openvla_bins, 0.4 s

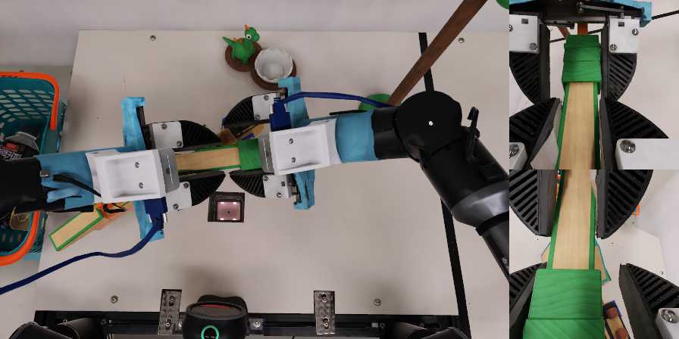R -25 -29 499, -84 6 54, -14 -98 -12, 59. L -56 -13 467, 79 -14 59, 11 99 9, 31. Camera 690, 0 -28 -96

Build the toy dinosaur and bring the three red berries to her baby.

141 128 120 128 128 129 162 128 128 128 128 128 129 0
